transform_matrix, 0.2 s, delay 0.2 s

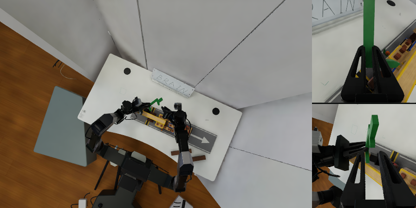R 442 -15 266, 39 73 -56, 33 -68 -66, 24. L 428 93 166, 60 -74 -29, -70 -67 26, 14. Camera 330 -4 1430, 10 4 -99, 41 -91 0
right matrix: 0.861 0.329 0.388 0.442 -0.070 -0.679 0.731 -0.015 0.504 -0.656 -0.562 0.266; gripper: 0.024
left matrix: 0.382 -0.700 0.604 0.428 -0.045 -0.667 -0.744 0.093 0.923 0.257 -0.286 0.166; gripper: 0.014

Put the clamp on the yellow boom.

right matrix: 0.861 0.329 0.388 0.442 -0.070 -0.679 0.731 -0.015 0.503 -0.656 -0.562 0.266
left matrix: 0.344 -0.747 0.568 0.418 -0.035 -0.615 -0.788 0.081 0.938 0.251 -0.238 0.172; gripper: 0.000
